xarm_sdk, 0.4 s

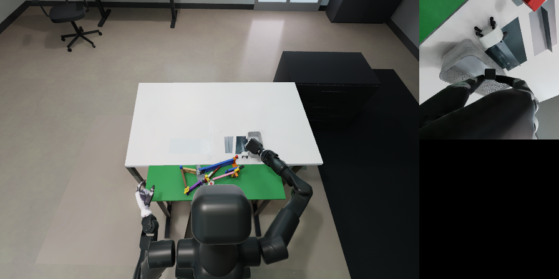R 603 -263 103, 52 -13 -85, 56 80 22, 14, tips 3 94 165, 2 130 184, -10 96 122, -27 101 119, -48 106 117. L 360 342 168, 77 -49 41, 55 83 -3, 53, tips -5 91 166, -4 160 173, 7 110 114, 24 113 115, 42 111 114. Camera -88 40 1249, 56 -3 -83, -4 -100 1
right.set_servo_cartesian([603.4, -263.3, 102.9, 165.7, 29.1, 138.2])
right.set_gripper_position(132)
right.move_thumb(2.5, 94.5, 165.1)
right.move_index(1.5, 130.4, 183.8)
right.move_middle(-10.4, 95.9, 121.6)
right.move_ring(-27.3, 101.2, 119.3)
right.move_little(-47.8, 105.9, 117.5)
left.set_servo_cartesian([360.4, 341.9, 168.0, -4.1, 65.8, -37.2])
left.set_gripper_position(473)
left.move_thumb(-5.2, 91.3, 166.1)
left.move_index(-3.7, 159.6, 173.2)
left.move_middle(6.6, 109.7, 114.2)
left.move_ring(24.3, 112.5, 115.4)
left.move_little(42.3, 110.6, 113.6)

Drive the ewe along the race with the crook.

right.set_servo_cartesian([601.2, -265.1, 86.1, 166.1, 29.1, 138.4])
right.set_gripper_position(0)
right.move_thumb(2.5, 94.4, 165.2)
right.move_index(1.5, 129.7, 183.6)
left.set_servo_cartesian([360.3, 341.9, 167.8, -4.1, 65.9, -37.2])
left.set_gripper_position(506)
left.move_thumb(-5.1, 91.5, 166.0)
left.move_index(-3.7, 159.4, 173.2)
